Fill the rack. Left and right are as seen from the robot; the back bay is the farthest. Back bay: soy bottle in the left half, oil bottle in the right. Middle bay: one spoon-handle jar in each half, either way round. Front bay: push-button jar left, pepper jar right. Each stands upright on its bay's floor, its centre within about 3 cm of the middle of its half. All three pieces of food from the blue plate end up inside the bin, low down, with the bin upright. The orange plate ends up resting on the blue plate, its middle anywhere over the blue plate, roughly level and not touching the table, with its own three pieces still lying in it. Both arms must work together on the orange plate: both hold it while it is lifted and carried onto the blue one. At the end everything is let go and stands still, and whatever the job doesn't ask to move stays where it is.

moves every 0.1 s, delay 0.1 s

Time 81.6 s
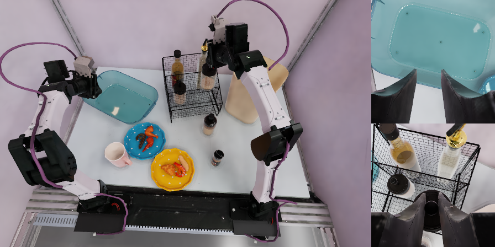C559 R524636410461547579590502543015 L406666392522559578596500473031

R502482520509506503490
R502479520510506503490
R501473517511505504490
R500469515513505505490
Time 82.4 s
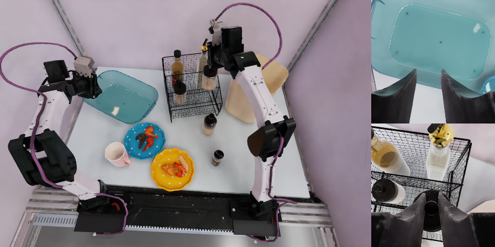C559 R527642416470549582594500535015 L406666392522559578596500473031

R493477509510502504490
R492476507510501504490
R492474506510500504490
R492474506510500504490
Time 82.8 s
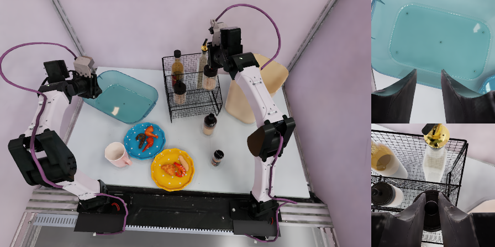C559 R527643417472548583595500532015 L406666392522559578596500473031

R492474506510499504490
R493474506510499504490
R493475505509499504490
R495478503508499503490
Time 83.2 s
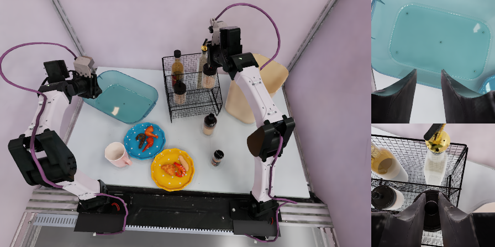C559 R526641418472545585595500532015 L406666392522559578596500473031

R497483501506500503490
R499487500504500502490
R501490498
R502490497
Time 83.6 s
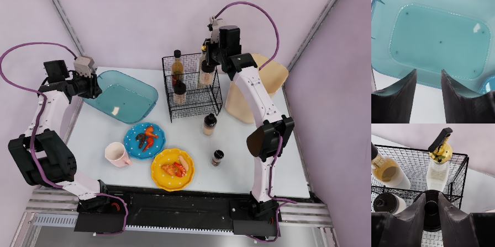C559 R525639420471541586595500532015 L406666392522559578596500473031

R502490497
R502491497
R502491497
R502491497
R502493497
R501496498
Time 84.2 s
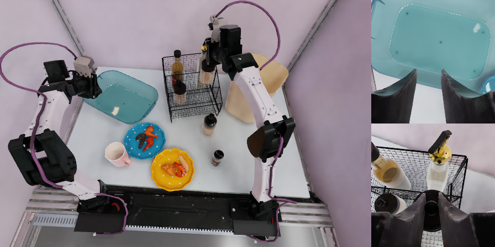C559 R525638419470540587595500532015 L406666392522559578596500473031

hold
R500502500
R500504501
R500503501
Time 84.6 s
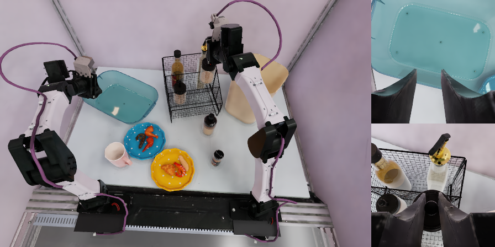C559 R525636419470539587595500532015 L406666392522559578596500473031

R500503501
R500503501
R500503501
R500503501
R500502501
R500502501
R499505505
R498508508
R497514510
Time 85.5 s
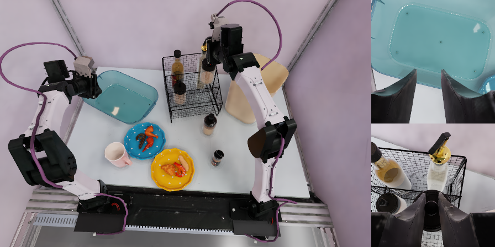C559 R525636419470539587595500532015 L406666392522559578596500473031

R496523511
R496531511
R497538511
R498543508
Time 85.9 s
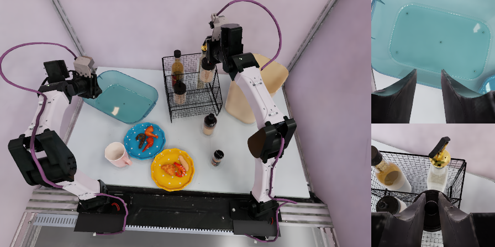C559 R525637420470538588595500532015 L406666392522559578596500473031

R499537506
R499531505
R500538500
R501538499
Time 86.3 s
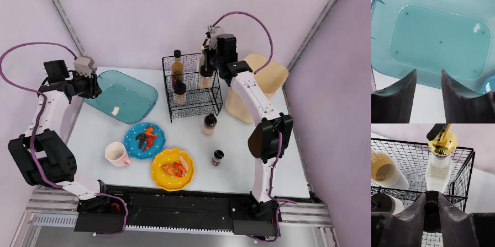C559 R524650422471541586595500532015 L406666392522559578596500473031

R502532498503500501490
R502524497504500501490
R502518498505500502490
R501513498505500502490
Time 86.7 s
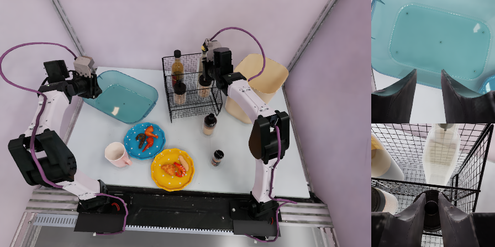C559 R524664421471543585595500532015 L406666392522559578596500473031

R501510498505500501490
R502505498504500501490
R501503498504500501490
R501502498504500501490
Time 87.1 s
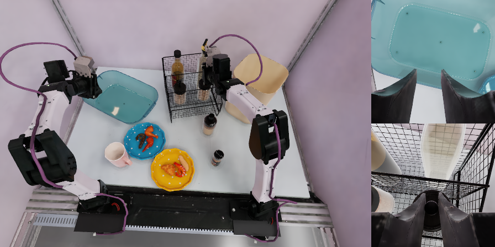C559 R524670421471543586595500532015 L406666392522559578596500473031

R502500498504500501490
R502502498503500501490
R502503498
R502504498
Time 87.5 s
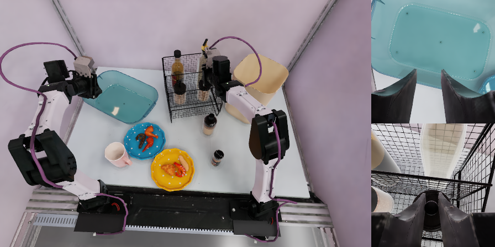C559 R524671421471541586595500532015 L406666392522559578596500473031

R502504497
R502503497
R502503497
R502503497
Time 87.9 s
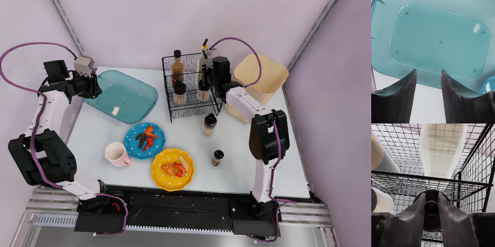C559 R524672421471540587595500532015 L406666392522559578596500473031

R502503497
R502503497
R502503497
R501503498
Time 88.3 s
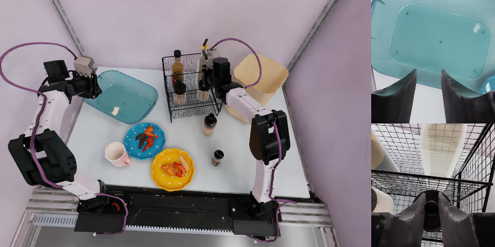C559 R524672421470539587595500532015 L406666392522559578596500473031

R501502498
R501503499
R501502499
R501502499
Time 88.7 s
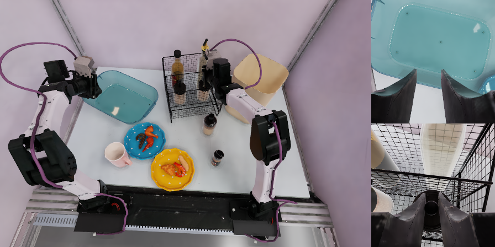C559 R524672421470538587595500532015 L406666392522559578596500473031

R501503499
R501503499
R501503499
R500503499
R500502499
R500502499
R500502499499499499520
R500502499499499499520
R500502499499499499518
R500504499
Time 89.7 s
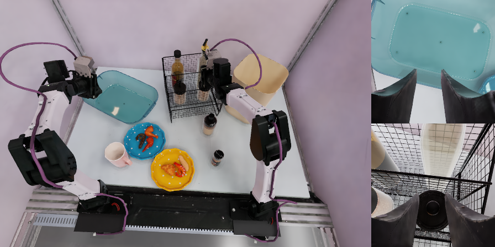C559 R524671421470538588595500532034 L406666392522559578596500473031

R500506499
R500506499
R500506499
R502500494
R504493489
R509485479497500499500
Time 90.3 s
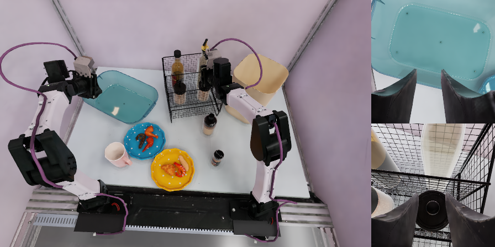C559 R524670420470538588595500532034 L406666392522559578596500473031

R513478470497499499500
R515488461496498499507
R515503457495497498507
R514518455495497498508
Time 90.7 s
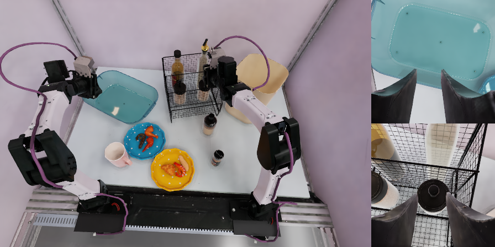C559 R527663412469538587594500534038 L406666392522559578596500473031

R512524455495497498500
R510521456498498500500
R506509470
R503500471504499502500
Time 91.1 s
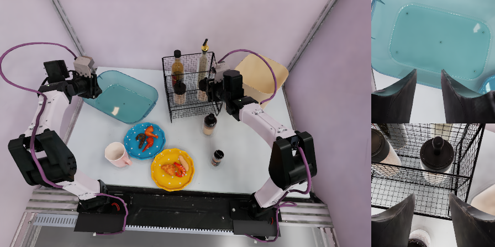C559 R531669396468544584593500536044 L406666392522559578596500473031

R502498471505499503500
R502504461505499502500
R499504469504499502500
R497503469504498502500
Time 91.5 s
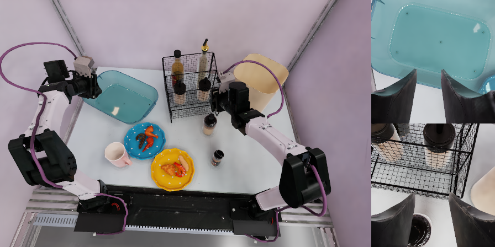C559 R534669385466541585593500537044 L406666392522559578596500473031

R499503470504499502500
R502509466
R501507469502500502500
R501505476502501502505
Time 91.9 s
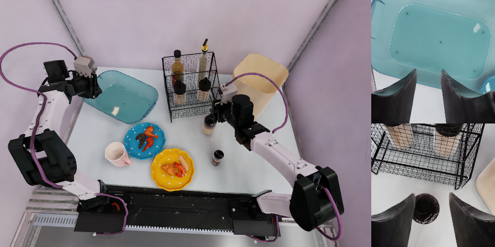C559 R534669373463538585592499540044 L406666392522559578596500473031

R502507482500502501505
R502510485
R501511488
R502513488497502500500
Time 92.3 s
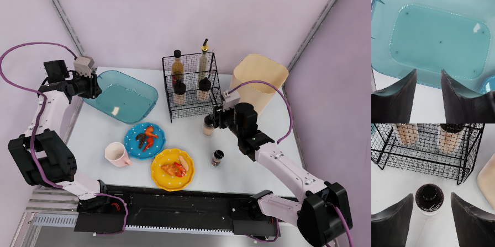C559 R534668367462534586591499541048 L406666392522559578596500473031

R502515489496502500500
R502515490496502500500
R501515492496502500500
R502517496494501499500
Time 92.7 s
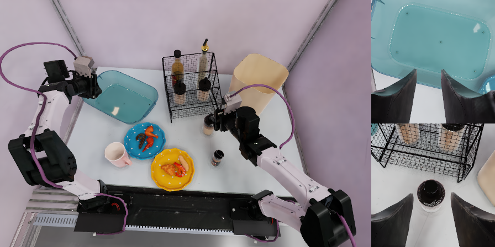C559 R535668364461532586591499541048 L406666392522559578596500473031

R503518500492501498500
R502517501492501498500
R501515501493501498500
R500512502494501499500
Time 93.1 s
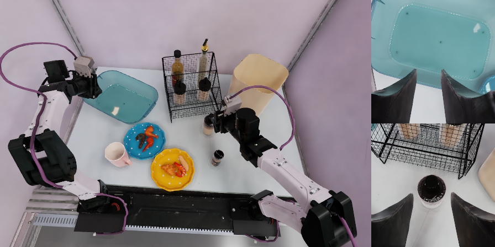C559 R535669363461535585591499542048 L406666392522559578596500473031

R500510503495501499500
R500509504496501499500
R499508504496501500500
R499506504497501500500
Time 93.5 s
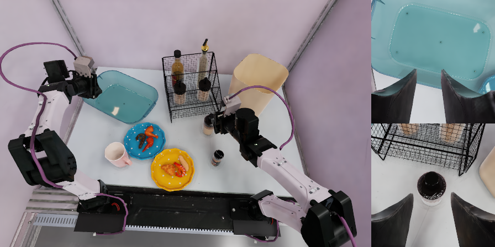C559 R535671363462537585591499542048 L406666392522559578596500473031

R500501503
R500498503
R500497502
hold
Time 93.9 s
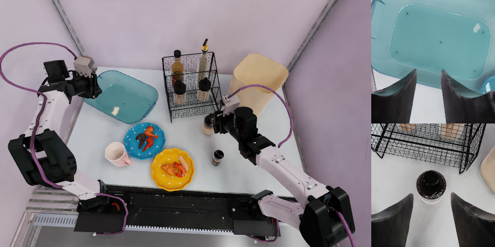C559 R535672363462539584591500541048 L406666392522559578596500473031

hold
hold
R497505505
R494510511
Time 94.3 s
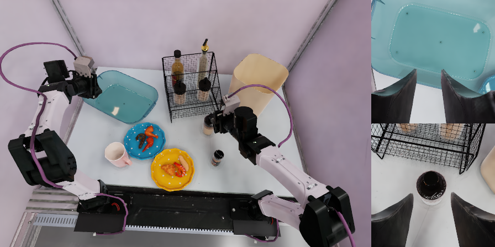C559 R535672363463539584591500541048 L406666392522559578596500473031

R491516517
R490514519
R490509519504500501500
R490503517505500502500
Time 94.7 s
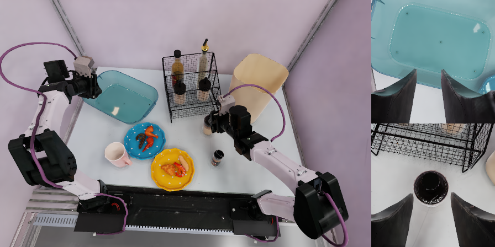C559 R533680367463543582591500541048 L406666392522559578596500473031

R491499515505500502500
R493496511505499502500
R494494510505499502500
R494494509505499502500
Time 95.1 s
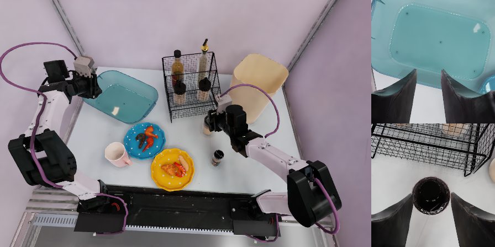C559 R532683371463543582591500541048 L406666392522559578596500473031

R494497509504500502500
R494499509504500501500
R494499509503500501500
R495497508504499501500
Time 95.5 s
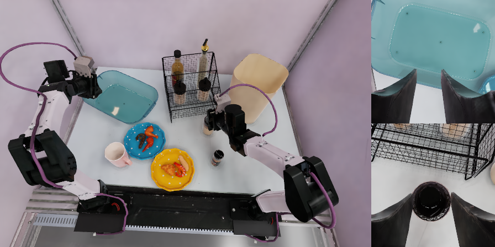C559 R531684372463542583591500541048 L406666392522559578596500473031

R495494506504499502500
R496493504504499502500
R497493503503500501500
R497495502
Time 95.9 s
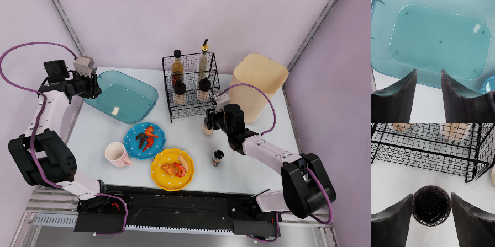C559 R530684374463541583591500541048 L406666392522559578596500473031

R498495502
R498496501
R499497501
R499498501
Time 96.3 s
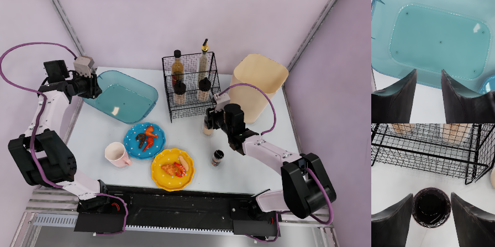C559 R530683374463540584591500541048 L406666392522559578596500473031

hold
hold
hold
hold
R500500500500500500464
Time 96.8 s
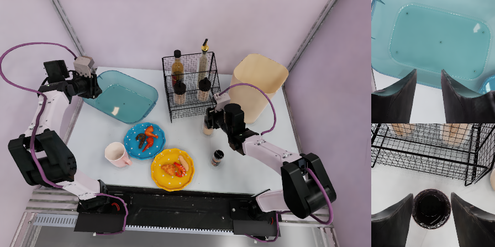C559 R530683375463539584591500541048 L406666392522559578596500473031

R500500500500500500464
R500500500500500500474
R500500500500500500490
R500501500500500500490
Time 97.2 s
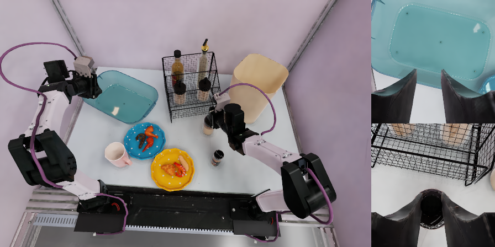C559 R530683375462539584591500541023 L406666392522559578596500473031

R500500500500500500490
R500492500
R500483500
R497462499500499500490
R494441498501498500490
R484421496504496501490
R485429495506496503490
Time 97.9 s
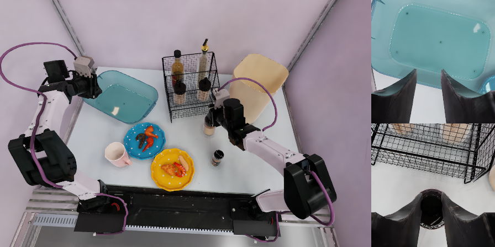C559 R530678375463545582591500541023 L406666392522559578596500473031

R479429490506494503490
R475436489503494501490
R469432491501493500490
R459426500502493501490
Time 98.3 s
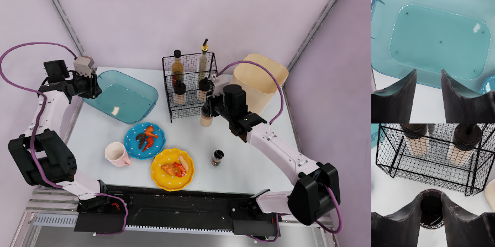C559 R523658374458541581589500546023 L406666392522559578596500473031

R456432509502495501490
R461459518
R466483522
R470496524498502498490
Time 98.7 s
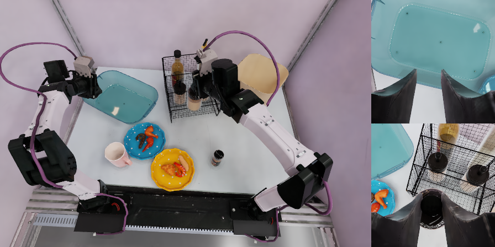C559 R508638380451537579585500552023 L406666392522559578596500473031

R481497518499503499490
R484496516501501501490
R488494514504500502490
R488492516505500503490
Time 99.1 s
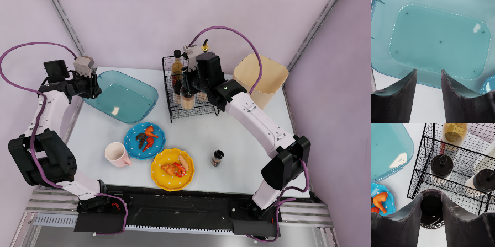C559 R502644386454545577586500552023 L406666392522559578596500473031

R487492517506499504490
R488489516507499505490
R490482514508499505490
R492478511509498506490
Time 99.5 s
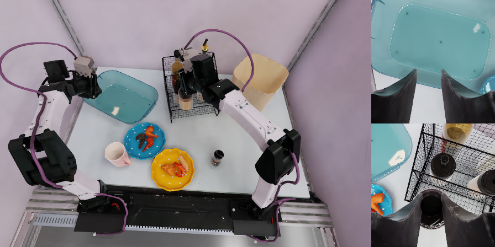C559 R499651390455548575586500552023 L406666392522559578596500473031

R493477510509498506490
R494478509509498506490
R494482508508497505490
R496487508508497505490
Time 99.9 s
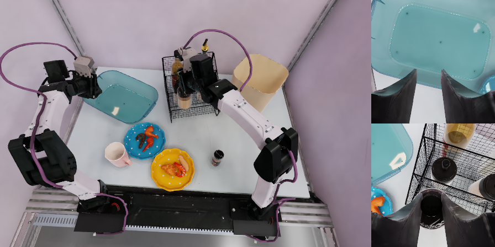C559 R498650391453546576585500552023 L406666392522559578596500473031

R497490508507498504490
R498491507506498503490
R500491506506499502490
R500491505505499502490
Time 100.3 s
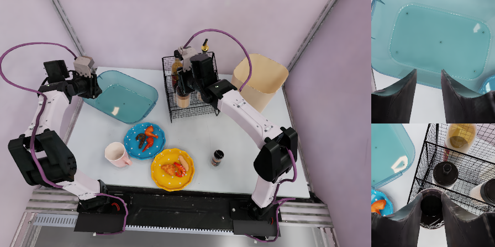C559 R497650392452544576585501553023 L406666392522559578596500473031

R500490504506499502490
R500490504506499502490
R500490504505499502490
R500489503505499502490
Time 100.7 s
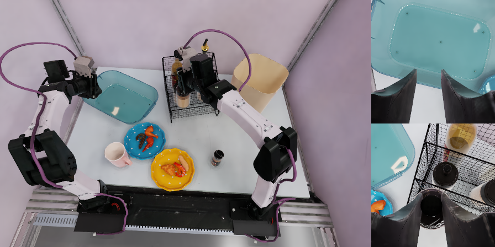C559 R497651393452543576584501554023 L406666392522559578596500473031

R501489503504499502490
R501490501503500502490
R501493499
R500494498
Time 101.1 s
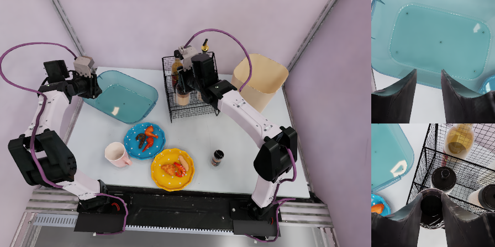C559 R497649394451541577584500554023 L406666392522559578596500473031

R500495497
R501495497
R500495497
R500495497
R500494497
R501495498
R501495498
R500497499
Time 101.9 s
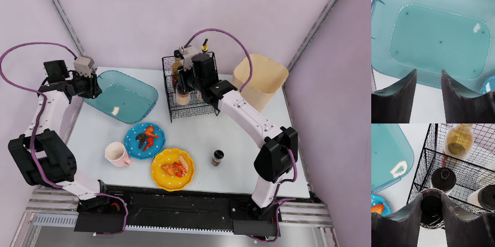C559 R497649394450540577584500554023 L406666392522559578596500473031

hold
hold
R500502500
R500502500
R500502500
R500502500
R500502500
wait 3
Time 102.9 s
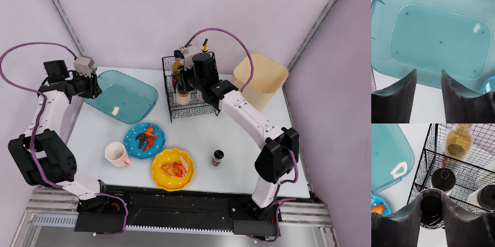C559 R497648394450539577584500554023 L406666392522559578596500473031

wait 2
R497502504
R495504508
R495510510
R494515512
R493522511
R493527510
R494531509
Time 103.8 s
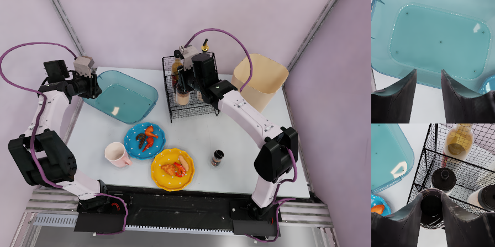C559 R497649394450539577584500554023 L406666392522559578596500473031

R495536508
R496540507
R496541507
R496535506
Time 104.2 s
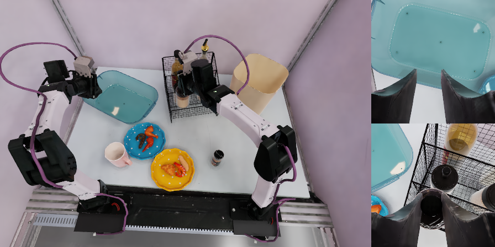C559 R497655395450539578584500554023 L406666392522559578596500473031

R497538504
R497531505
R497531504
R497531504
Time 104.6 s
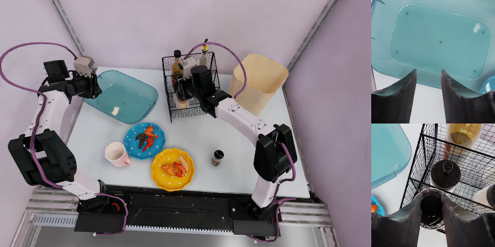C559 R497661395450539578584500554023 L406666392522559578596500473031

R497529504
R497528504
R497527504
R497528504
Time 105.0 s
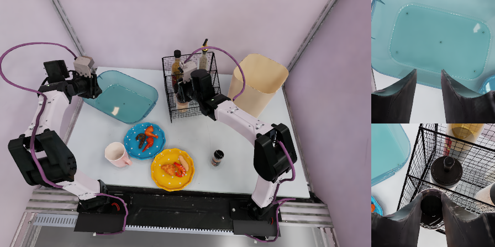C559 R497665394450539578584500554023 L406666392522559578596500473031

R497528504
R497525504
R497522504
R497519504
